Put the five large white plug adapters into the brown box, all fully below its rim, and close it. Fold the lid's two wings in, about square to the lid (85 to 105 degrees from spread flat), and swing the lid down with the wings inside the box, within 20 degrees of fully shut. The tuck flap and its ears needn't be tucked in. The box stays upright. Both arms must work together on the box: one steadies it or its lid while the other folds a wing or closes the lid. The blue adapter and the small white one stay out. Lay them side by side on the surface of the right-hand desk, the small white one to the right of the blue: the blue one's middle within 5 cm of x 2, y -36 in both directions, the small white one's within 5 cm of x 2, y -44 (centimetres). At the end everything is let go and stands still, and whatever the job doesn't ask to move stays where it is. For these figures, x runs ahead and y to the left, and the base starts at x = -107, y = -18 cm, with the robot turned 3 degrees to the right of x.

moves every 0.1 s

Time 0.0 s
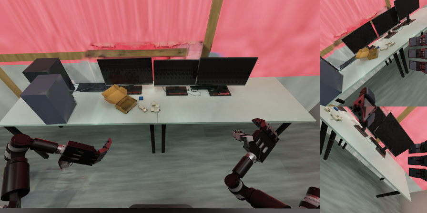C547 R615683371479574563403490479114e612647262 L392696357468532589595506531114e380646267 E500547

R500507500e500507500 L500507500e500507500
R500514499e499514500 L498514500e498514500
R500518499e499518500 L498518500e498518500
R500518499e499518499 L498518500e499518500
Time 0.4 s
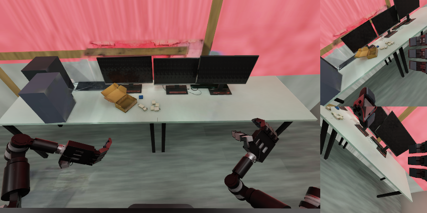C547 R616683374478574563403490478114e614645265 L393695359468533589594506532114e382645268 E500547

R500517500e499518499 L498518500e499518500
R500517500e499518500 L499518500e499517500
R500518499e499518500 L499518500e499517500
R500518499e499518500 L498518500e499518500
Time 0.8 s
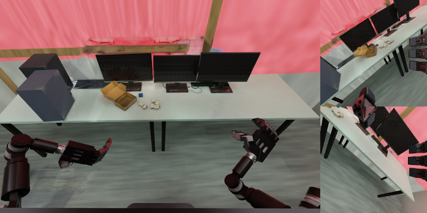C547 R615684377478574563403490478114e613647268 L392697361467533589594506532114e381646270 E500547

R499518499e499518500 L498518500e499518500
R499518500e499518500 L499518500e499518500
R500518500e499518500 L499518500e499518500
R500518499e499518500 L499518500e499518500
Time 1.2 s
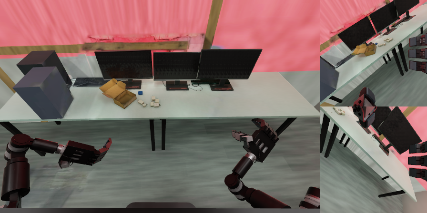C547 R617683371479575563403490479114e614645262 L395695359469533589595506531114e382645268 E500547

R500517499e499518499 L499518500e499517500
R500517500e499518500 L498518500e499518500
R500518500e499518500 L498518500e499518500
R500518499e499518500 L499518500e499518500
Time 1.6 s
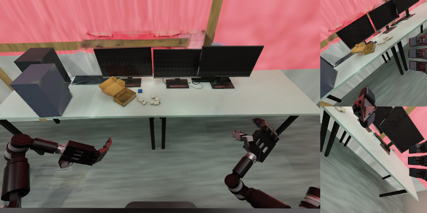C547 R615685372479574563403490480114e612648262 L392698359469533589595506531114e380647268 E500547

R500518499e499518500 L499518500e499518500
R500518499e499518500 L499518500e500518500
R500518499e499518500 L500518500e500518500
R499518500e499518500 L499518500e499518500
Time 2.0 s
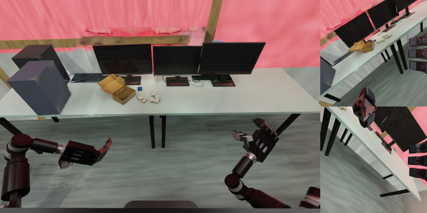C547 R617684374479574563403490479114e614647264 L395697360468533589595506531114e382646269 E500547

R500517500e499518500 L499518500e499518500
R500517499e499518500 L499518500e499518500
R500518499e499518500 L499518500e499518500
R500518500e499518500 L499518500e500518500
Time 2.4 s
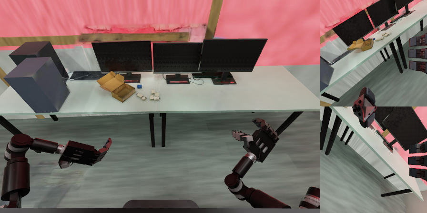C547 R615684373479574563403490479114e612646263 L392697359468533589595506531114e380646269 E500547

R500518499e499518500 L499518500e500518500
R500518499e499518500 L500518500e499518500
R499518500e499518500 L499518500e499518500
R499518500e499518500 L499517500e499518500
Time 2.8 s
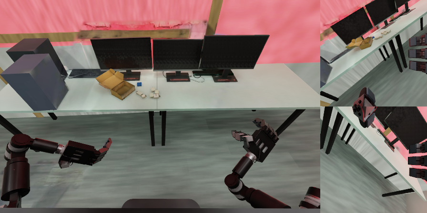C547 R615686373478574563403490479114e613648263 L393699359468533589595506532114e380648268 E500547

R500517499e499518500 L499518500e499518500
R500518499e499518499 L499518500e500518500
R500512499e499512500 L499512500e500512500
R500506500e499506500 L499506500e499506500
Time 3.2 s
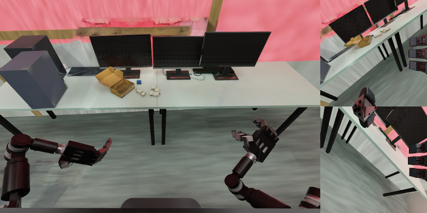C547 R616685371478575563403490479114e613647262 L393697357468533589595506532114e381646266 E500547

R500503500e499503500 L499502500e499503499
R500502499e500504499 L500503500e499504500
R499502499e501505498 L499503500e499505500
R500503500e501506498 L499503500e499506500
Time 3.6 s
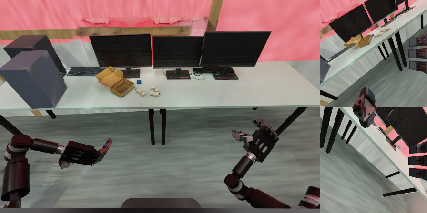C547 R615685372478574563403490479114e613647262 L393698357468533589594506532114e381646266 E500547

R500504500e500505499 L499504499e499505500
R500503499e500503499 L499503499e500503500
R500502499e500504498 L499503500e499504500
R500502499e501505498 L499502500e499505500
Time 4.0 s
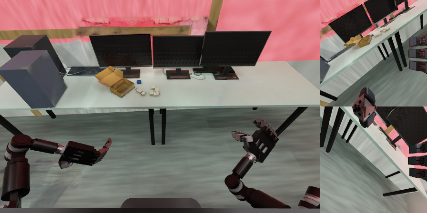C547 R616685371478575563403490479114e613647263 L393698357468533589595506532114e381646266 E500547

R500503499e501506498 L499502500e499506500
R500503500e500505499 L500504500e499505500
R500503500e499504500 L500503500e499503500
R499503499e500505499 L499502500e499504500
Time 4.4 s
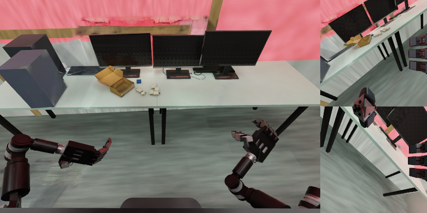C546 R617683374479575563403490479114e614645265 L394696360468532589595506532114e382644269 E500547

R500503499e501506498 L499502501e499505501
R500503500e500505499 L499504500e499504501
R500503499e499503499 L499503500e499503500
R500502499e500504499 L499503500e499504500
